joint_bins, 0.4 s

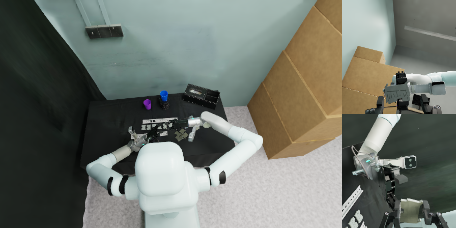R joints 86 60 -110 -97 -10 -53 -14, 374 -33 283, -1 100 -6, 31 6 95, 34. L joints -40 40 82 -80 -103 -41 -69, 372 19 259, 17 -79 59, -96 1 29, 60. Camera -177 -25 1336, 52 -3 -85, -10 -100 -2

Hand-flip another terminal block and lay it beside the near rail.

128 128 128 128 128 128 128 84 128 129 129 123 129 129 135 217
